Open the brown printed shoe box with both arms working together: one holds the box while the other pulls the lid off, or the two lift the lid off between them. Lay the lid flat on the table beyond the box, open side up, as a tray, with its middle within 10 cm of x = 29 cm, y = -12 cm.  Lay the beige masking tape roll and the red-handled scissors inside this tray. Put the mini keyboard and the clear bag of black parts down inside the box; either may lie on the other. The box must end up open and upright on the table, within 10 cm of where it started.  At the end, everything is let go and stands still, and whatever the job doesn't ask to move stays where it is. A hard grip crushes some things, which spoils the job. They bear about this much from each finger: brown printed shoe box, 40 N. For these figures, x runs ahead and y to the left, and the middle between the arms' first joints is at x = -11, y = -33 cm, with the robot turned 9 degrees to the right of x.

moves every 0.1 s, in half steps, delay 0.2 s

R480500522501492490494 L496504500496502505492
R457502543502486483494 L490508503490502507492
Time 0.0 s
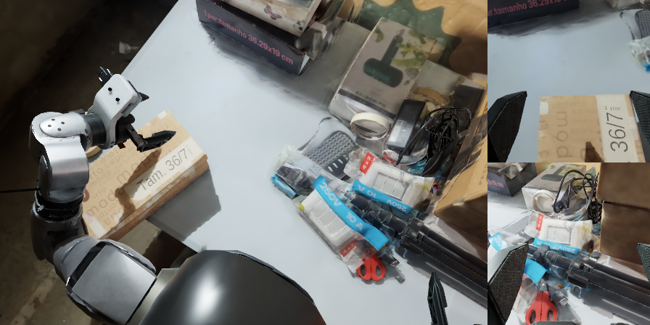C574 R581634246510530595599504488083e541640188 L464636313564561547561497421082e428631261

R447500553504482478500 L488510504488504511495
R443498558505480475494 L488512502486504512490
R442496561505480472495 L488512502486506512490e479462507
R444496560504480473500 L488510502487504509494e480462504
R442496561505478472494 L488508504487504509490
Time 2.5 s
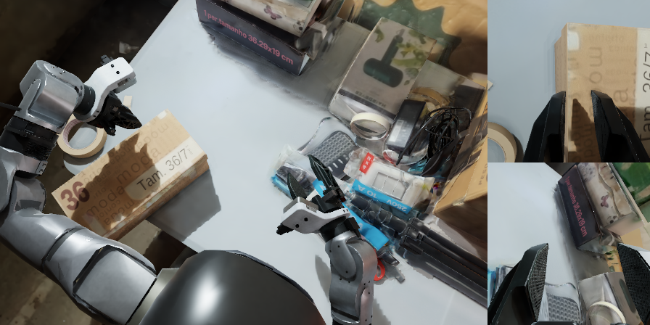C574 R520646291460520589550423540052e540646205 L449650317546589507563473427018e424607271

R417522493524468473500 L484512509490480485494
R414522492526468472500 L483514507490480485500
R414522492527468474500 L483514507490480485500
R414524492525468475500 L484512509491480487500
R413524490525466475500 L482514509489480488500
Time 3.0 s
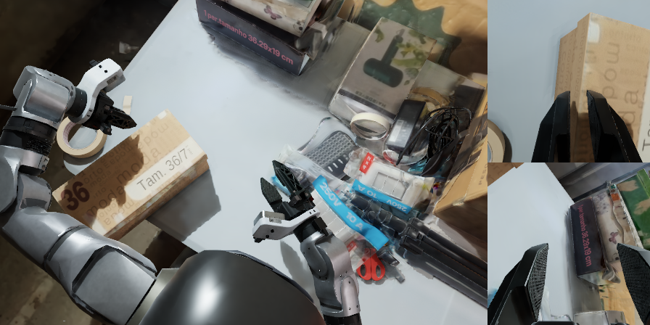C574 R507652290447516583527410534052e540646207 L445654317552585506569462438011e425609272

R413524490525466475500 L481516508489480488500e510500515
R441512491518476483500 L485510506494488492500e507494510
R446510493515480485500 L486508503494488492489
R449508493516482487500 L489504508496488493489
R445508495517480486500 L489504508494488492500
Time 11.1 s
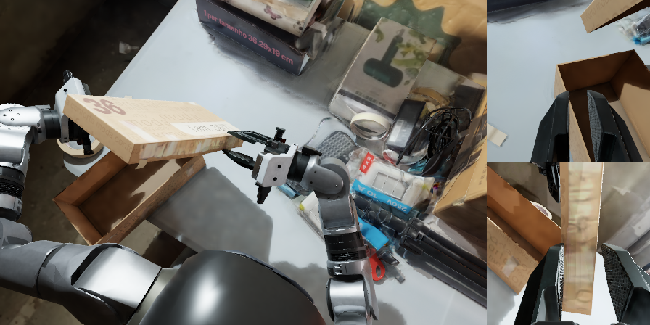C574 R492633299408511538529453583027e541636238 L446645315581550530540490409014e418613256

R513470525459504520490 L514486483534510500507
R512472526456506519490 L516486483533510503505
R512474526456506519490 L516484483531512504506e497504474
R511476524456506519490 L516484480531512504505
R508476523455506517490 L518484479530512504507
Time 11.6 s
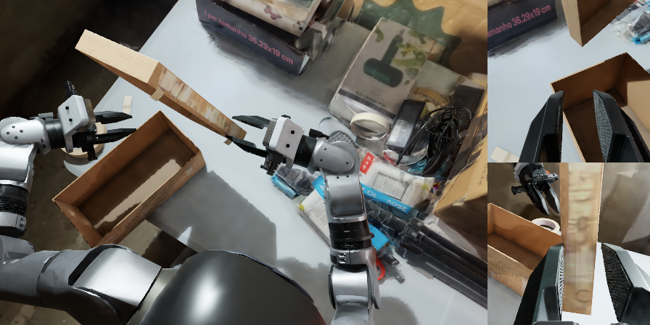C574 R493628303408511537535486593027e541632242 L450643312584543534532512406023e418617250

R506478524454508516490 L520484478530512504505
R505478522454508516490 L520484478528512505506
R505480522456508515490 L520484478528510505500
R506482520456506515490 L522484477526510506506
R504484520456506515490 L525484475526510506505
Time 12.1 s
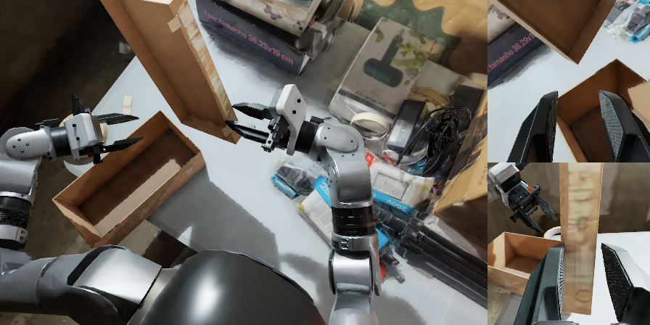C574 R493624307408513536538521590027e540626248 L455640308585539534522532408033e418618246

R505484518455508513490 L528484476523510506507
R505486518455508513490 L529484478522510504505
R503486514456506510490 L530484479522510502506
R505488513456506510490 L533486480519508501505
R505490509457506509490 L533488482516506500500
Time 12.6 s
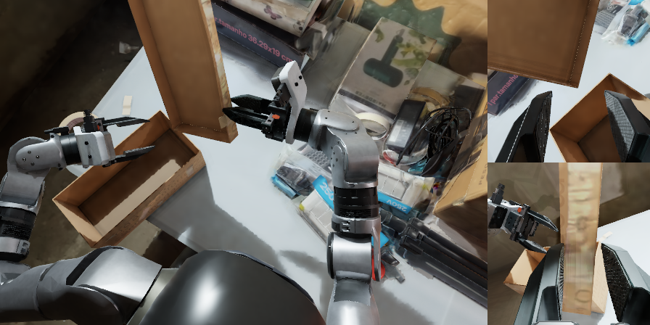C574 R492622310408518534538552576027e538619253 L461637303587536533513548413042e418618243

R504492507462504509490 L530490484512506498500
R503492505470504507490 L525494487510504497500
R505492504482502505490 L522496490507502496500
R504490503495502503490 L519496492504500495500
R505488504 L515498494503500496500
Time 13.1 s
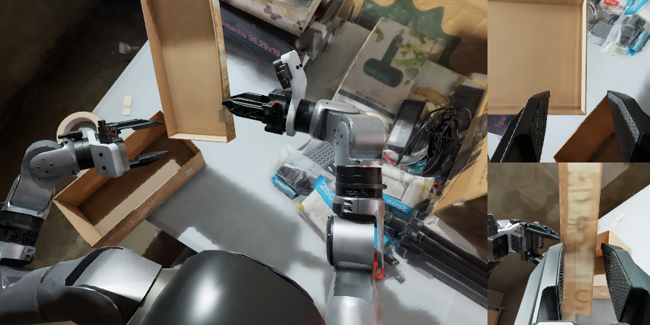C574 R492622312408522531537572559027e536611256 L468635301589533532509556418045e418619242

R505486504 L513498495503500496500
R505488504 L513498495
R505488504 L512498493503500496500
R504488503 L509500495e505514493
R502490504 L504500495
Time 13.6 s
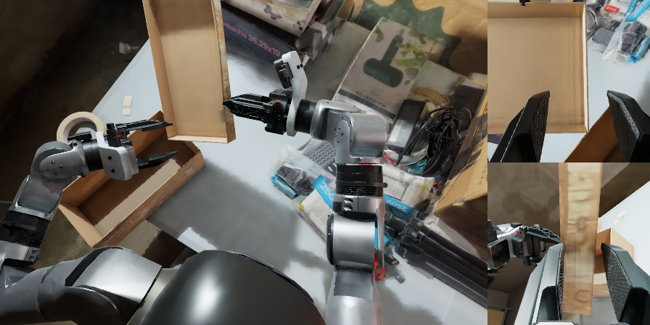C574 R492621312408522531537573558027e536610257 L471634300590530532509558419045e419621242

R501494502 L500502496
L500502496
hold
L498500496
hold
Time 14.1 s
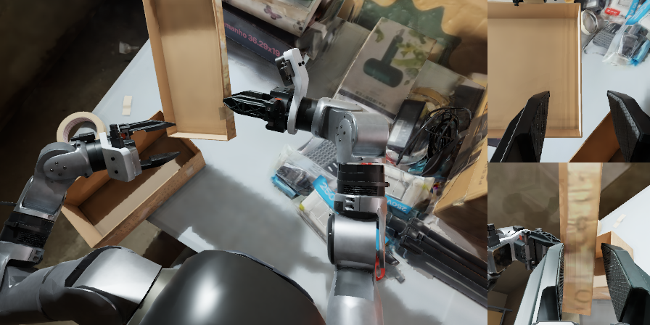C574 R493620312408522531537572559027e536610257 L472634300590529532510558419045e419622242

hold
hold
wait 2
L516506505
L530510509502500499500
L543516513
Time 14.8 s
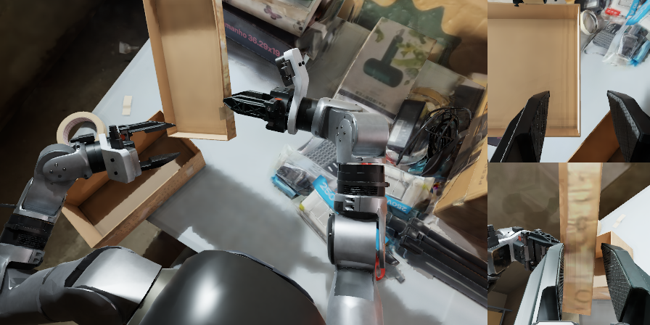C574 R493620312408522532537572559027e536610257 L472634300590529532510558419045e420623242

L548516513502502499500
L548518513
L547518511502502499500
L531514506500502500460
L517508502500502500460
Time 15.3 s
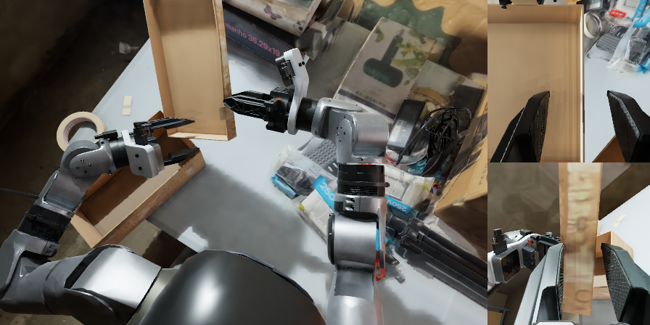C574 R493620312408522532537572559027e536610257 L481637303590527533511559420045e421625246

L506502499501502502469
L504498500503502501488
hold
L504498500
hold
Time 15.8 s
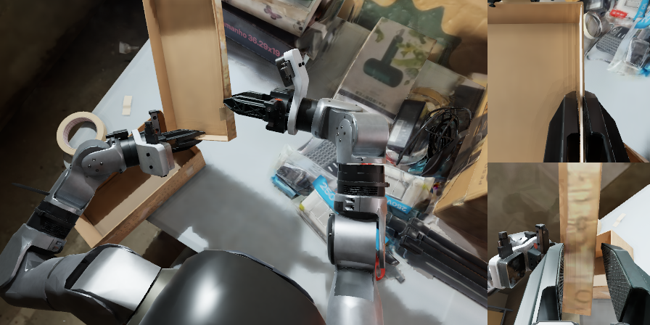C574 R493620312408522531537572559027e536610257 L483638304591527533511559420002e422626247

hold
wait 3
R498500501500500500523
R497500499498500501523
R499500498498500501519
hold
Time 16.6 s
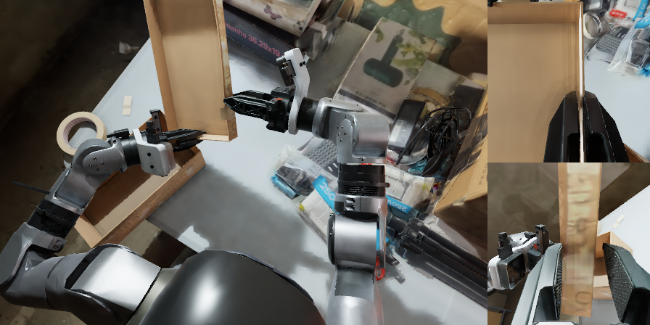C574 R493620312408521532537572559045e536610257 L484638303591528531509560420002e422626248

hold
hold
hold
hold
hold
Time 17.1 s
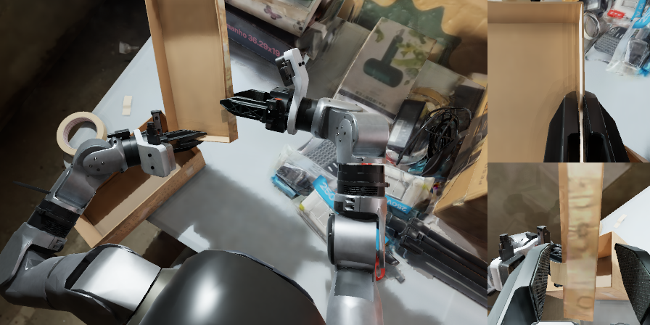C574 R492620312407521531537572559048e537610256 L484638303591528532509560420002e422626248

R529496491
R556490481
R574486474
R566504471502502492500 L505500509490492499499
R564524472506508486500 L511502517481484499499
R559534475508510482500 L515504519475480500499
